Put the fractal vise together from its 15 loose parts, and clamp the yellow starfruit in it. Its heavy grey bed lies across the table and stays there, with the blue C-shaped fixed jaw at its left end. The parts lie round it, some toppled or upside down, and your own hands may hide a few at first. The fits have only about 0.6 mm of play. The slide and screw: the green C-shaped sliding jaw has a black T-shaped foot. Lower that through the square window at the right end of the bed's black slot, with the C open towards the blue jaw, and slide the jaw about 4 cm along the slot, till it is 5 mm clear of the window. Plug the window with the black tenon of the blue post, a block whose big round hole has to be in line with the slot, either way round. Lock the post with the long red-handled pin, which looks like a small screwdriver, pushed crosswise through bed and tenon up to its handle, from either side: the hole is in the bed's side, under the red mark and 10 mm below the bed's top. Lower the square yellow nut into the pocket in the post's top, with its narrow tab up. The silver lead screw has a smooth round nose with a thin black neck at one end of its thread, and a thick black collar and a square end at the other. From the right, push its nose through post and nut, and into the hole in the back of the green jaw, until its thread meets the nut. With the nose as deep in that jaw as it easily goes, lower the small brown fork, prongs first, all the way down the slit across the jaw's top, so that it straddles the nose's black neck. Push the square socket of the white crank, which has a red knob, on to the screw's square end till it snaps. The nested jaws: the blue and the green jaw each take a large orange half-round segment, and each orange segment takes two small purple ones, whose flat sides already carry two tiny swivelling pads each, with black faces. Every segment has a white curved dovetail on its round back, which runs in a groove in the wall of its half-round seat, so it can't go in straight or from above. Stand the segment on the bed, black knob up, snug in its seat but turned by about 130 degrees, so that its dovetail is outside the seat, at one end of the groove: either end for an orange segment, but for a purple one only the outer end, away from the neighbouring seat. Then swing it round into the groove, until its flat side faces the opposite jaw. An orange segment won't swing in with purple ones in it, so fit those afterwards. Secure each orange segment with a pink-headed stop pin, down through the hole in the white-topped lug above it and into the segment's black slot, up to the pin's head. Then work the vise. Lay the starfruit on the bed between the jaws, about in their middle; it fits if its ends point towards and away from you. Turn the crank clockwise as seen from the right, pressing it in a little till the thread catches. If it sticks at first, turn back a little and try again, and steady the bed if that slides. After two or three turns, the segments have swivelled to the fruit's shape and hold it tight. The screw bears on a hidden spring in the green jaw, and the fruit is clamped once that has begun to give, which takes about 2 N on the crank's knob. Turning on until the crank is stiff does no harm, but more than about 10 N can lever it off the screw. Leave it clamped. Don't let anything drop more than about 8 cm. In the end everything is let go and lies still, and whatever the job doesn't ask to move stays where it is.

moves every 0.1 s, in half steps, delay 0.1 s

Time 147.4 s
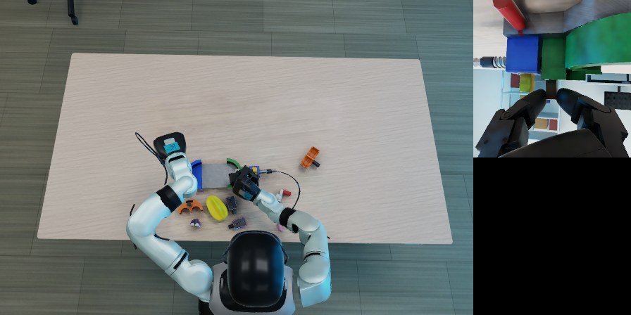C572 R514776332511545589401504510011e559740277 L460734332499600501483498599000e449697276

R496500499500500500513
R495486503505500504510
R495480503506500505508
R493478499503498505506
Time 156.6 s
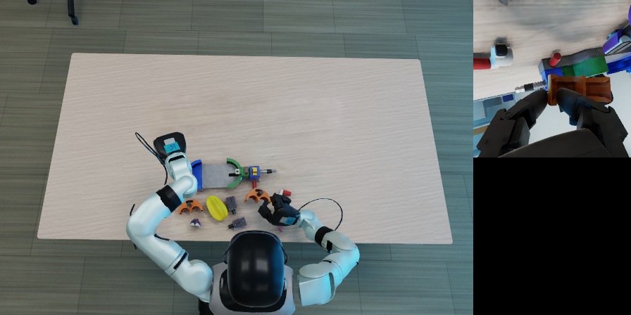C572 R532781305458551575410484460008e582739264 L460734332499600501483498599000e449697276

R483536483519474474494
R495530496510490488494
R502520501505498497494
R505508507
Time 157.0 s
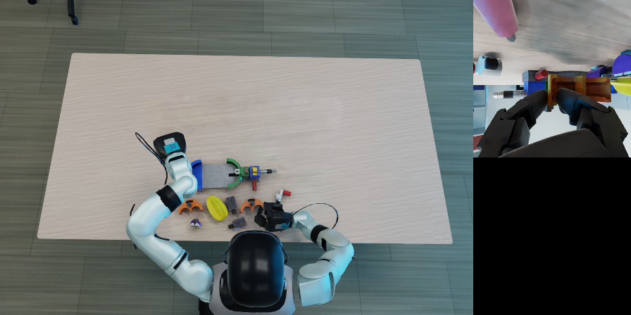C572 R529787302453550573415497448008e579741266 L460734332499600501483498599000e449697276

R505502507e496498507
R503496508e498496509
R505498507500506503494
R505498507500506503494
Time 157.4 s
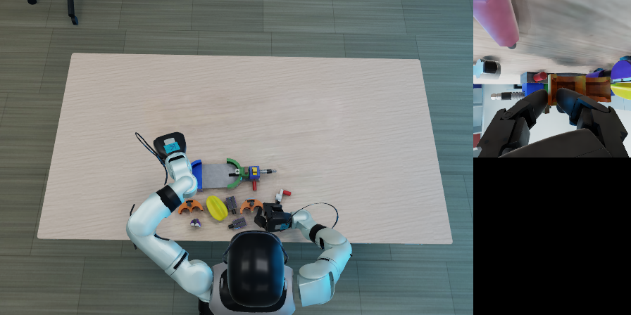C572 R529787301452550573416498446008e578741266 L460734332499600501483498599000e449697276

R505496510500506503494
R505496510500506503494
R503498505
hold
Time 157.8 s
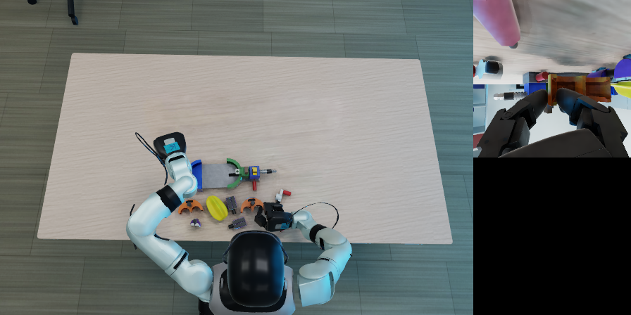C572 R530787303454549574414497449008e578741266 L460734332499600501483498599000e449697276

hold
hold
hold
R498504499
R498510499
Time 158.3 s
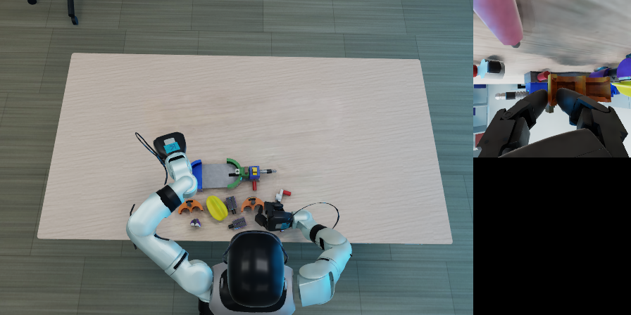C572 R530787303454549574414497449008e577741266 L460734332499600501483498599000e449697276

R500518500
R502524501
R503522503
R505516504
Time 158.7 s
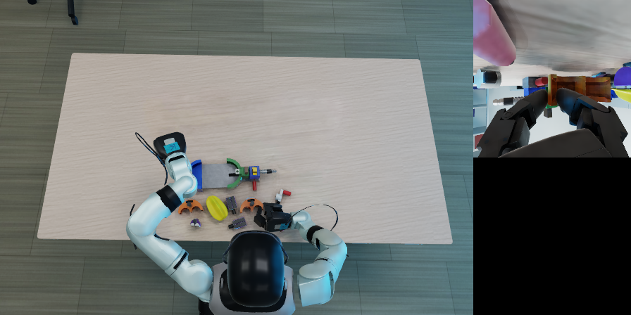C572 R529790302453549574414496448008e575743266 L460734332499600501483498599000e449697276

R506510502
R503508500
R501504498
hold
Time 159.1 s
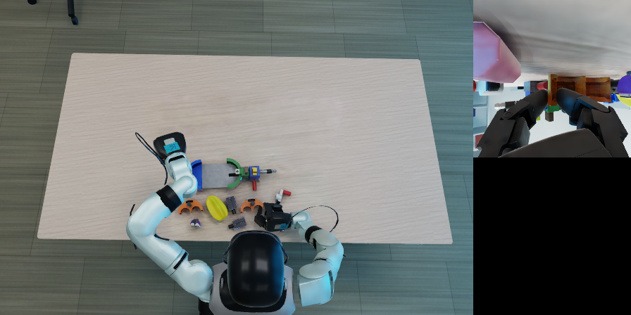C572 R529792303454549574414497449008e573745265 L460734332499600501483498599000e449697276

hold
hold
R500502500501500498524
R500502500498500499524
R500502500498500499518
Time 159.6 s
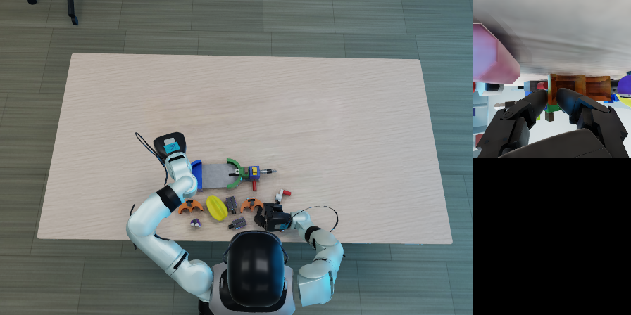C572 R529792303454548575414497449012e573745265 L460734332499600501483498599000e449697276

R501502498498500499512
R500500500500500500509
R500500500500500500507
R500500500500500500506
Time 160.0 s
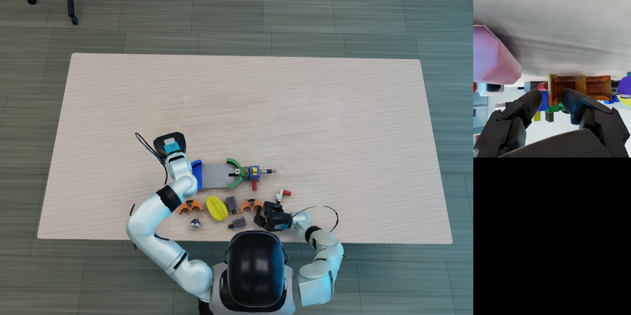C572 R530792303454549574414497449022e573745265 L460734332499600501483498599000e449697276

R500500500500500500506
R500500500500500500506
R500500500500500500505 L515508495500504500535
R500500500500500500505 L530518489500510500535
R501494498500500500505 L565540474500524500531
R503488497500500500505 L590556464500536500520
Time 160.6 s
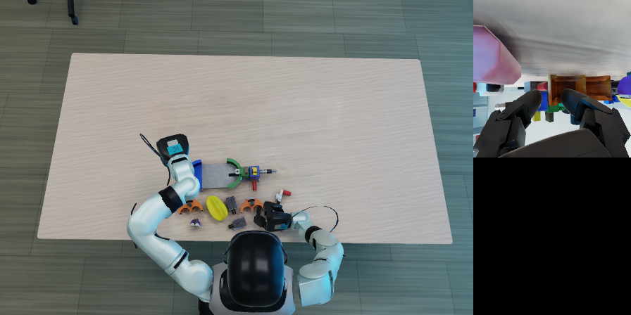C572 R530792303454549574414497449023e573744265 L463736330498600501487498599017e450699277

R504476493502500501505 L611570454501544498514
R503466487502498501505 L618570452503546497510
R509456484499500502505 L620570450503546497508
R510450485496502502505 L618568452503546497506
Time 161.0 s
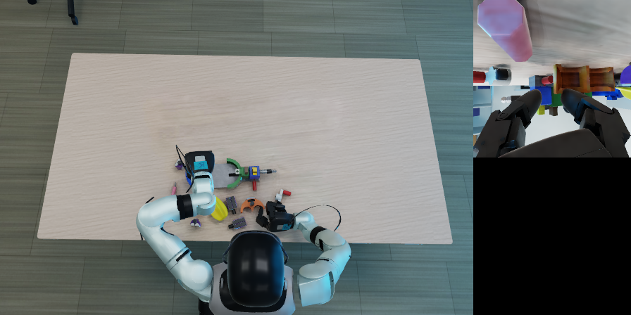C572 R533787302456549575413497451023e580740265 L485752321499600500516500599028e455710283

R527450497483520507505 L616570455504546498506
R539450507471536512505 L610568458506544500505
R561454524455558519505e547444488 L606572457504544501505
R576456534445570521505e543438487 L602576456504542501505
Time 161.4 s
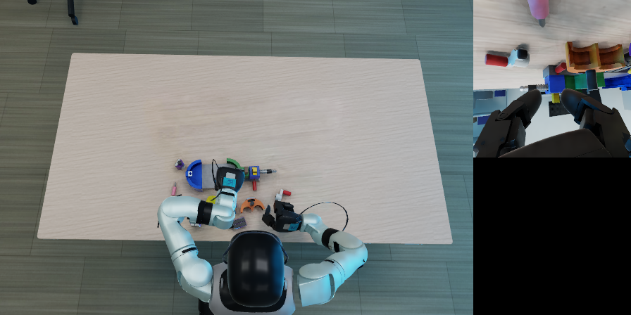C572 R539780302466557575407490465023e588732263 L504763313501600500541500591029e464720288

R588460539438578523505 L588572462504538501505
R589464537435578523505 L570568471504530501505
R588458542438580526505 L537552485503518503505
R592458543439580524505 L521538491502512501505
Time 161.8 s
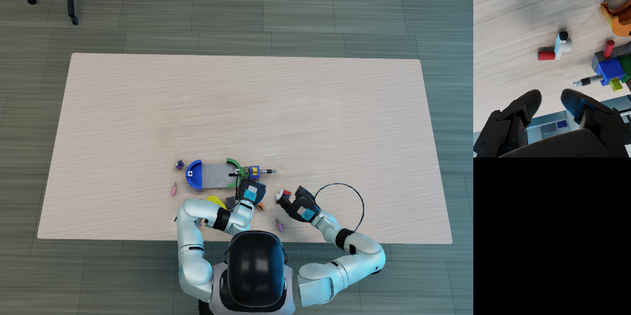C572 R558772310495582557406478525023e595720261 L521777306501600501560499580029e475729288

R588458542438580526505 L504518498502506501505
R590458543439580524500 L504508495502504501505
R588460542442576524500 L502502494500504500505
R591460539446574522500 L501502496500502500505
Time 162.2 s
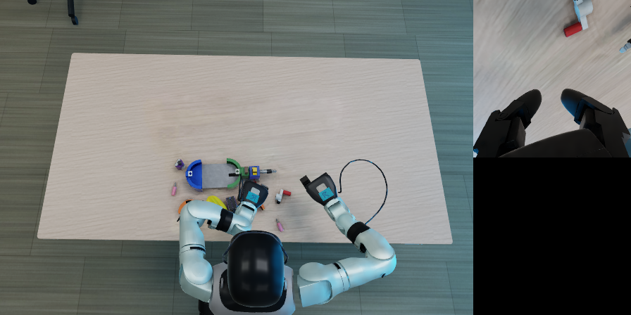C572 R572767316504596526428485568023e596712260 L521779307500600501561499580029e477731287

R570466532462556517500 L501502496500502500505
R552470526474542512500 L502502494500502500505e505492504
R530480518489522506500 L501502496500502500505e505492504
R515484513499510504500 L498504493496500502505
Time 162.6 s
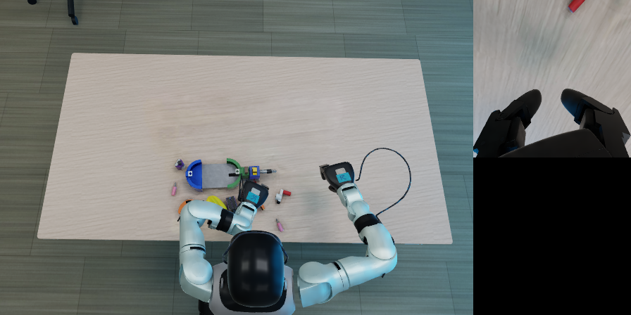C572 R583763320500600500454500589023e596709261 L521779307501600503561498579029e477731287

R508486509 L500502497499500502505
R505486510 L500500500500500500505
R505488510 L500500500500500500505
R506488511 L499498502500500500505
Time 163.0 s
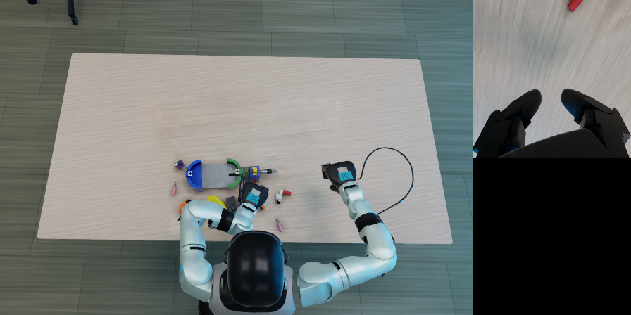C572 R583763321499600499456500590024e596709262 L521779306500600501561499579029e477730288

R506490508 L500498503500500500505
R505494504 L500498503501500498505
R502496501 L500500500501500498505
L500500500500500500505
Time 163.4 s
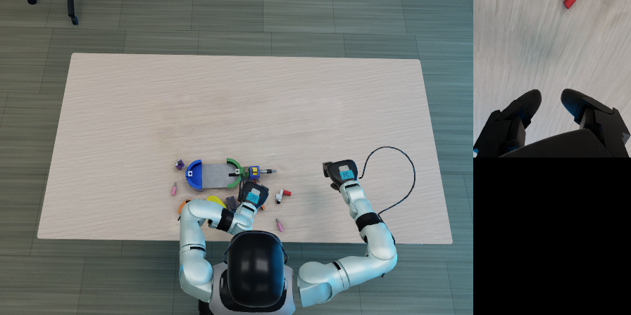C572 R584762322499600501457499590024e596709262 L521779306501600502561498579029e477730288

L501502498500500500505
L500502497500500500505
L500502497500500500505
L500500500500500500505
L500500500500500500505
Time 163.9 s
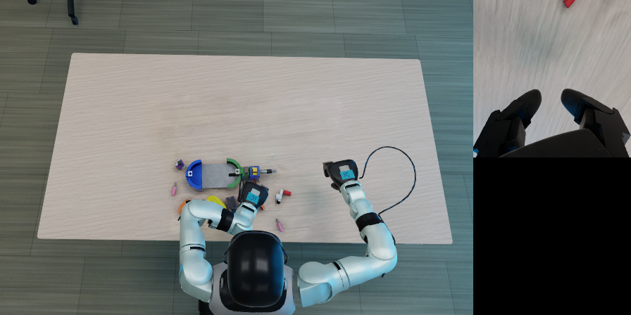C572 R584762322499600501457499590024e596709262 L521779306500600502561498579029e477731287

L500498500500500500505
L500504500500500500505
L498510499500498500505
L497522497500498500505
L497530500501496498505
L497526503503498500505
L500520506503500500505
